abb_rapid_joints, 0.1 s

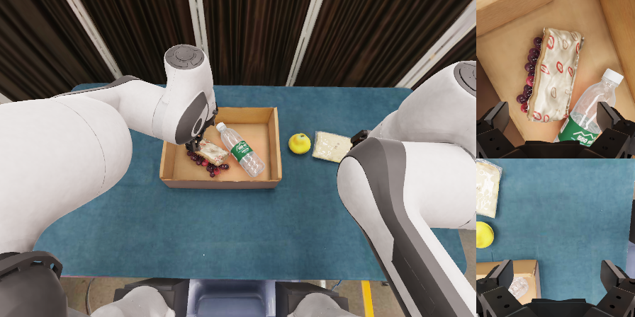R joints 0 -41 -1 -153 -1 112 45, 330 -255 319, -1 0 -100, -100 0 1, 85. L joints -17 5 0 -134 1 140 -130, 493 99 166, 1 1 -100, 92 -39 1, 85. Camera 157 -6 855, 36 0 -93, 4 -100 1
T_ROB_R: MoveAbsJ [0.3,-40.9,-1.1,-153.1,-0.8,112.0,44.8], vmax, fine, tool0;
T_ROB_R: g_MoveTo 84.9;
T_ROB_L: MoveAbsJ [-17.0,5.4,-0.5,-133.9,1.2,140.0,-130.3], vmax, fine, tool0;
T_ROB_L: g_MoveTo 84.8;

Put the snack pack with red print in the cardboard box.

T_ROB_L: MoveAbsJ [-16.9,3.7,-0.6,-134.5,-0.2,138.2,-128.7], vmax, fine, tool0;
T_ROB_L: g_MoveTo 85.0;
